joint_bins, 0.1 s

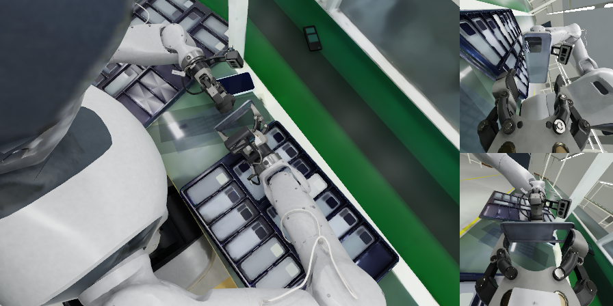R joints -1 -56 -41 -91 -44 -3 -49, 345 48 192, 0 100 0, 94 0 34, 111. L joints 70 -51 -61 -84 -35 -33 -69, 344 97 192, 1 -100 0, -33 0 94, 70. Camera 157 -210 889, 16 25 -96, 83 -56 0

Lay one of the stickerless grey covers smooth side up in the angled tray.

128 127 128 128 129 128 129 255 128 128 128 127 129 129 129 147
